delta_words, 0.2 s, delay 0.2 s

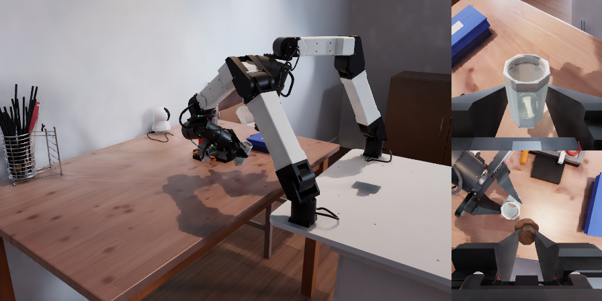R 121 320 1221, -26 95 16, 45 -2 89, 21. L 62 428 1217, 72 58 38, 25 29 -92, 37. Camera 502, 0 33 94, 100 -1 0

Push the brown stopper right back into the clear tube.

R left 21 down 12 near 25 tipaway 2 cw 1 tipleft 6 close 21 L right 0 tipaway 0 close 37
